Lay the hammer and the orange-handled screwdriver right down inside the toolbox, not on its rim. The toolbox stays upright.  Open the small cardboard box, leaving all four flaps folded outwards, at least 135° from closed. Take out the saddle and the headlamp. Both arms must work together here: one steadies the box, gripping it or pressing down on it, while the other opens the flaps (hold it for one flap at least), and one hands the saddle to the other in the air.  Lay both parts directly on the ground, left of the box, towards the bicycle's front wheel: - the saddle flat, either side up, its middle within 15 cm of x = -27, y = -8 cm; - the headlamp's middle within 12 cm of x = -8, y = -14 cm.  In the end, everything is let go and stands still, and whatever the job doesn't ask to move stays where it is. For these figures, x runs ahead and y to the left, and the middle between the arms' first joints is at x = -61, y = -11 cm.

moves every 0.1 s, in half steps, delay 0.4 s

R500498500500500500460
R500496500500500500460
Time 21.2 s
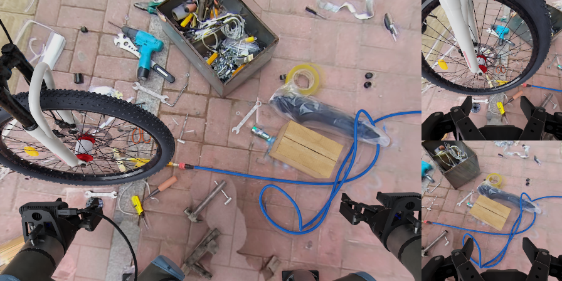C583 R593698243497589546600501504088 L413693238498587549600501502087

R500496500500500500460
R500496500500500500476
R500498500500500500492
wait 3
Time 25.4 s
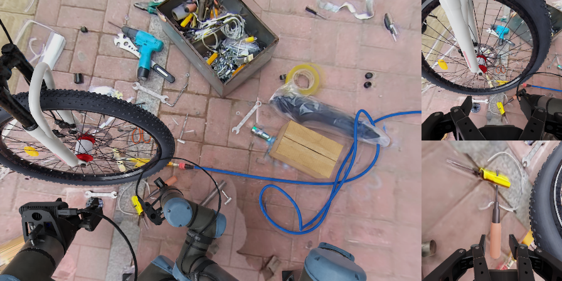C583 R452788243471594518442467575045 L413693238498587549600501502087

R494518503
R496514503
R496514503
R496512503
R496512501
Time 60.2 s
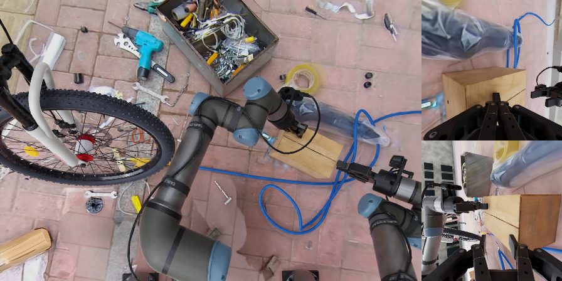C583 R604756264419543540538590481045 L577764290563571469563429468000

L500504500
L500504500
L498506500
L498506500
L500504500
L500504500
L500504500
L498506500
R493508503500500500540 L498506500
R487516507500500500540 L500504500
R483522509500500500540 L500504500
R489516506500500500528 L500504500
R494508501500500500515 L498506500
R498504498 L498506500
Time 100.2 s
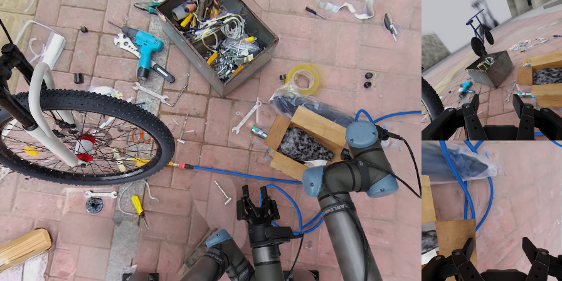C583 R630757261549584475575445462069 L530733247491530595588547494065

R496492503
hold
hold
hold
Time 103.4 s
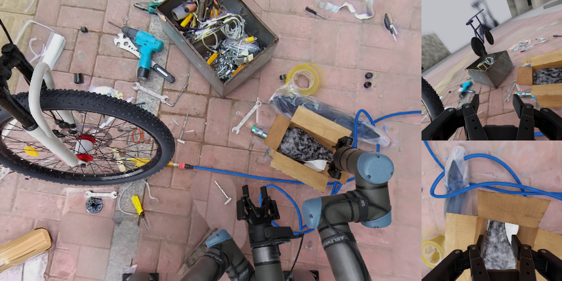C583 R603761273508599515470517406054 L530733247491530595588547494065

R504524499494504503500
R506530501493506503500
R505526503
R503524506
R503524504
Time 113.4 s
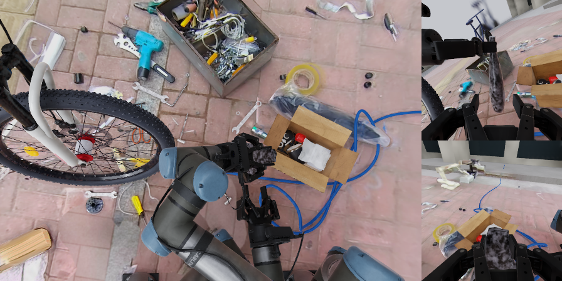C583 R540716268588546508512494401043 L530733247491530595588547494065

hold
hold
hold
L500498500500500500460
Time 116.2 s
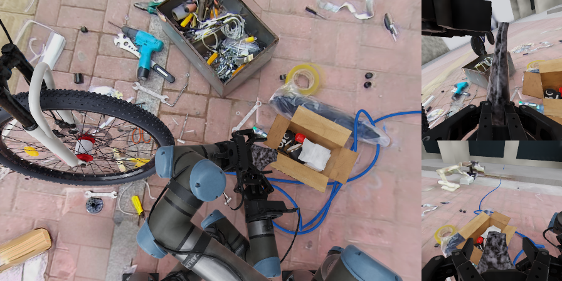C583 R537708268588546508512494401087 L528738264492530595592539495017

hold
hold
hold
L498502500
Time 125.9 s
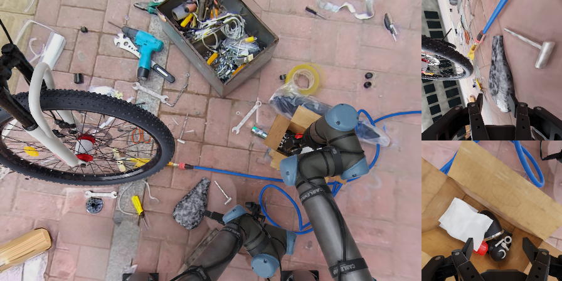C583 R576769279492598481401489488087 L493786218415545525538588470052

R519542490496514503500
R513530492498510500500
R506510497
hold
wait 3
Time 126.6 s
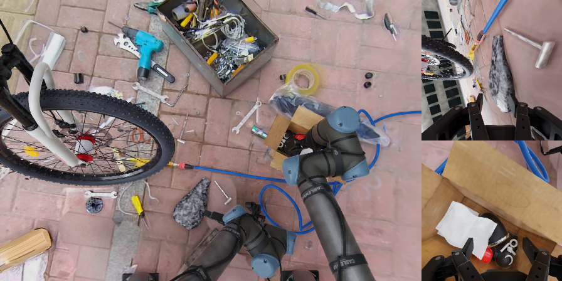C583 R578774278490597480401488494087 L493786218415545525538588470052

L502492502502500498500
L509468506506500491500
L519430515515500481500
L524388520523500471500
L524354520530500464500
L519324517535500457500
L512304510540500452500
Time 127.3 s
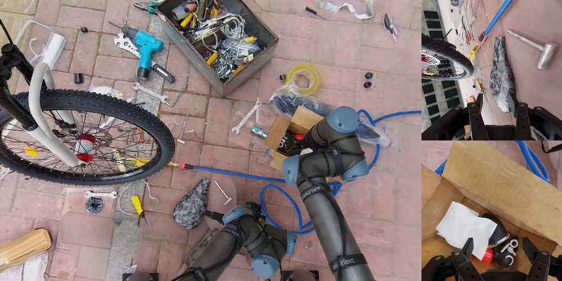C583 R579774277490597480401489494087 L494783219416547526540587472052

L498288498541500449500
L483282485543500447500
L466282472543500447500
L454294462541500449500
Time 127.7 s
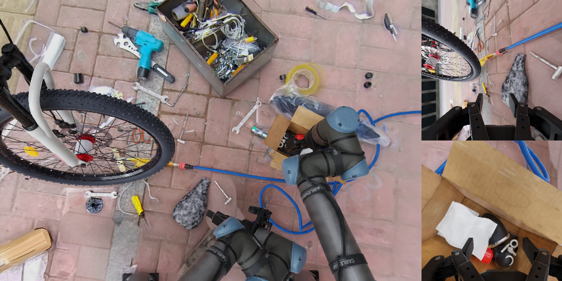C583 R579774277490597480401489494087 L498752222430561538562578490052

L444314453538500454500
L439338448535500459500
L442368450530500464500
L451402458523500473500
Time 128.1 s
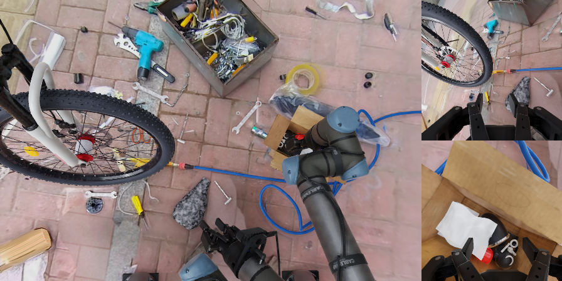C583 R579774277490597480401489494087 L494718219449567553582558506052

L469440473513500483500
L486472488507500493500
L497492496
hold
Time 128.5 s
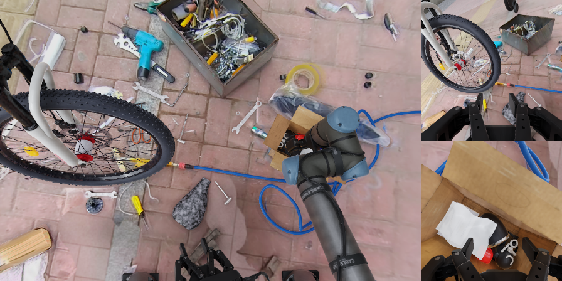C583 R579774277490597480401489494087 L483691211465566567593534515052

hold
hold
hold
R500508498
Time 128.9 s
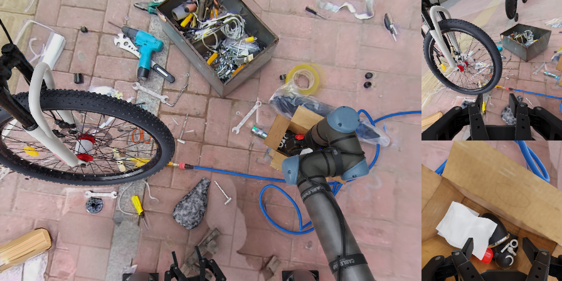C583 R579774278490597480401489494087 L480685208468564570594528517052

R500516498
R500528498
R500532498
R500534498
R500532498
R500528498
R500526498
R499526496
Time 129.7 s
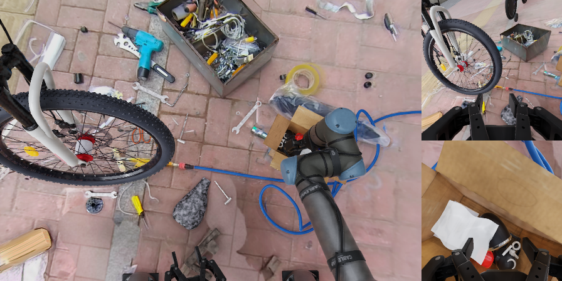C583 R579778277490597480401489494087 L480685208468564570594528517052

R499526496
R500522498
R500520498
R500518498
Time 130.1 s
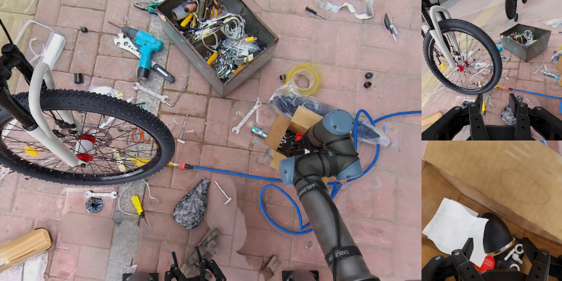C583 R579784277490597480401489494087 L481685208468564570594528517052

R500516498
R500514498
R500514498
R500512498
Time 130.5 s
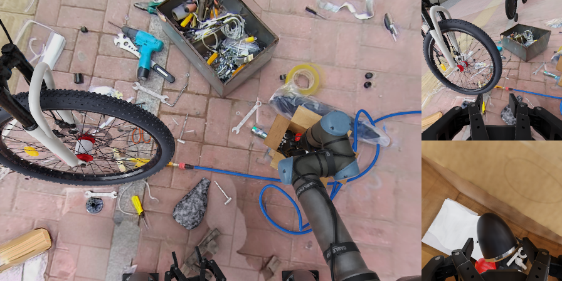C583 R579787277490597480401489494087 L481685208468564570594528517052

R500510498
R500506498
R500504498
R500502498500500500460
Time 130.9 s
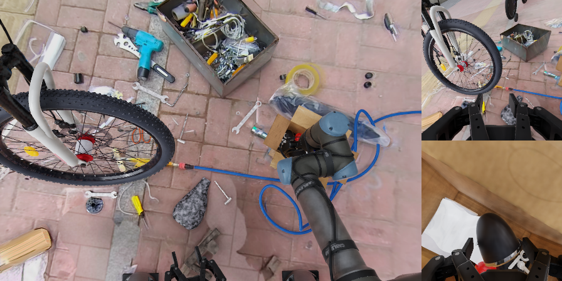C583 R579789277490597480401489494087 L481685208468564570594528517052

R500504498500500500460
R500500498500500500460
R500498500500500500460
R500486500500500500460
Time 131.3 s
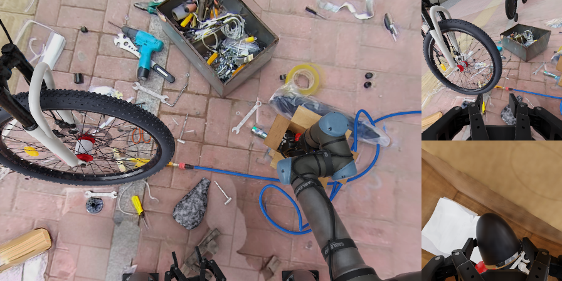C583 R579790277490597480401489494087 L481685208468564570594528517052

R500474500500500500460
R500474502500500502460
R500486502
R500496502
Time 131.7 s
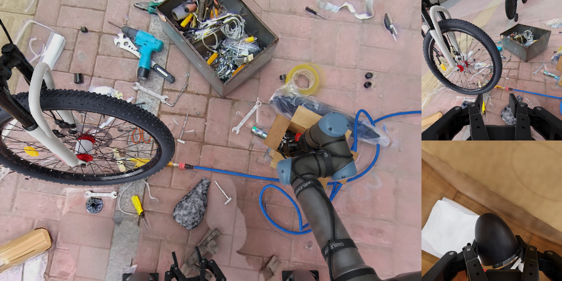C583 R579790277490597480401489494065 L481685208468564570594528517052

hold
hold
hold
hold
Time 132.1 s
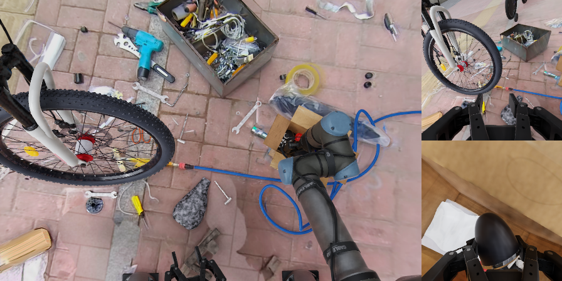C583 R579787277489597479401488494065 L481685208468564570594528517052

R495484507500498498490
R486450521499498494490
R474402535498496488490
R465362541497494486490
R464346535499494484490
R468358522499494486490
R479400510500496490490
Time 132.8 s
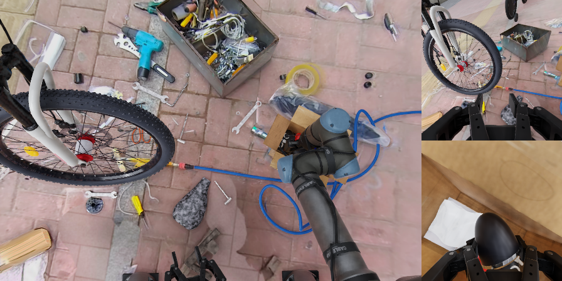C583 R577782279492597479401490494065 L481685208468564570594528517052

R491452504
R498488500
hold
hold
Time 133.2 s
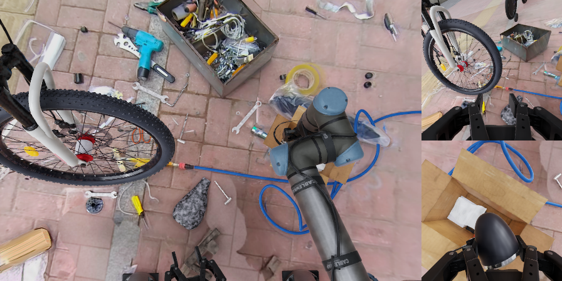C583 R571754285502597478401500489065 L481685208468564570594528517052

hold
R418498497502486512490
R266492477505458536490
R282492476504460534490
R300490462502462532490
R423494482501484514490
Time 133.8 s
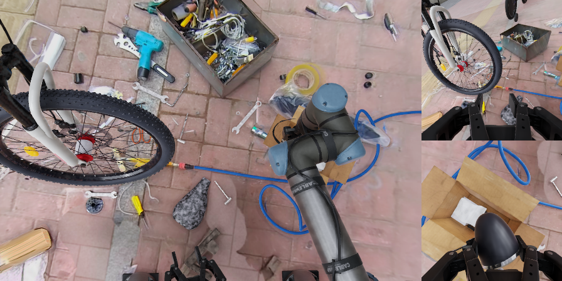C583 R570753285502598478401499489065 L480685208468564570594528517052

R438496483500488510490
hold
hold
hold
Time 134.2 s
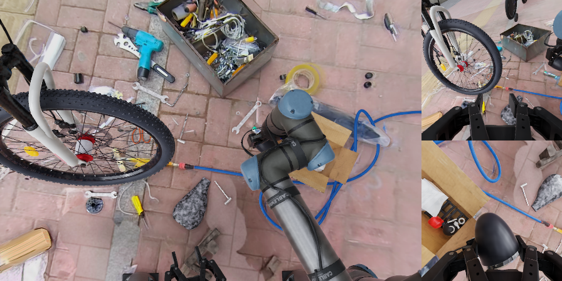C583 R535751281488597479407482467065 L480685208468564570594528517052

R466556504499492496490
R391676506498474488490
R329790491499458482490
R375722485499468486490
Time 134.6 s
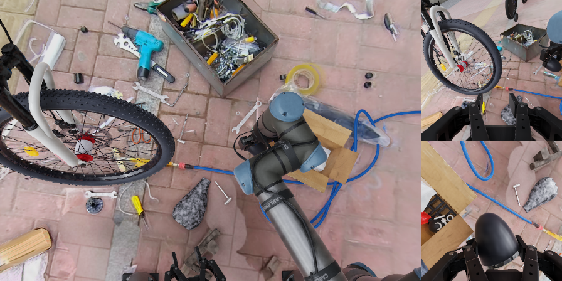C583 R532751280487597479409480465065 L480685208468564570594528517052

R422656476500478490490
R473558489501492496490
R478546490499494496490
hold
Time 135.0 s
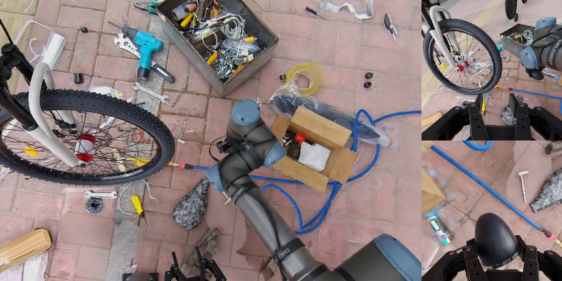C583 R513782280497597477414486451065 L480685208468564570594528517052

hold
hold
hold
R500500500500500500522
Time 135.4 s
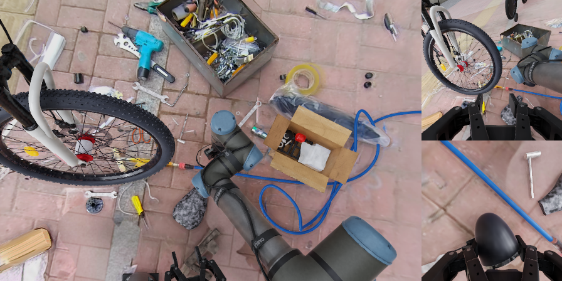C583 R506795278502597477417489445065 L480685208468564570594528517052

R498498500500500500522
R498498500500500500522
R500498500500500500517
hold
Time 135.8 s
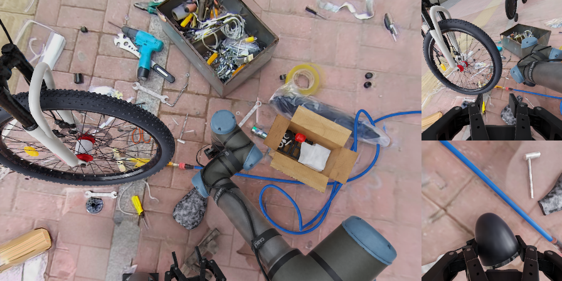C583 R506795278502597477417489445065 L480685208468564570594528517052

hold
hold
R496462503
R495374505
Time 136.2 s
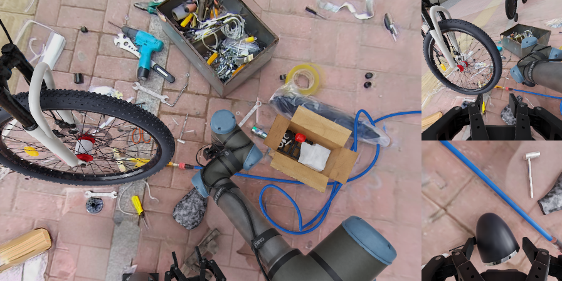C583 R506795278502597477417489446087 L480685208468564570594528517052

R497290505
R502296498
R503386495
R502466498
hold
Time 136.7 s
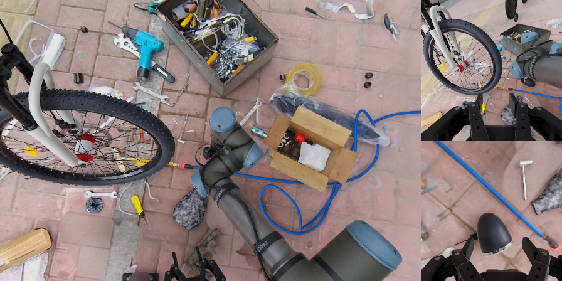C583 R506777278502597477417489446087 L480685208468564570594528517052

hold
hold
hold
hold
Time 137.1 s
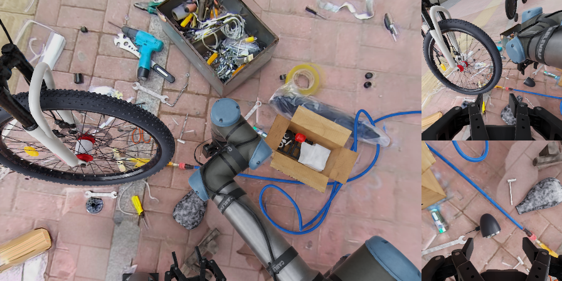C583 R506763278502597477417489446087 L480685208468564570594528517052

hold
hold
hold
hold
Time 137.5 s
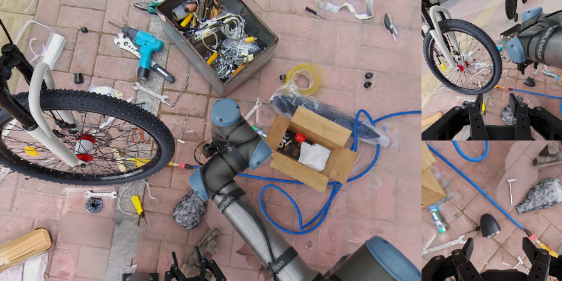C583 R506763278502597477417489446087 L480685208468564570594528517052

hold
hold
hold
hold
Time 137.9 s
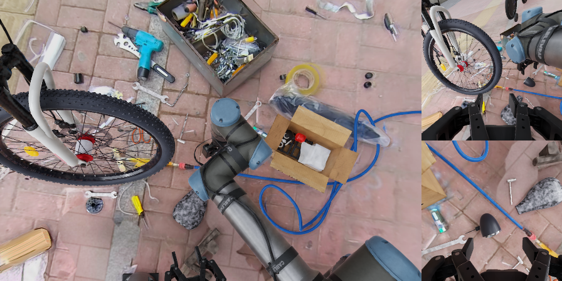C583 R506763278502597477417489446087 L480685208468564570594528517052

done
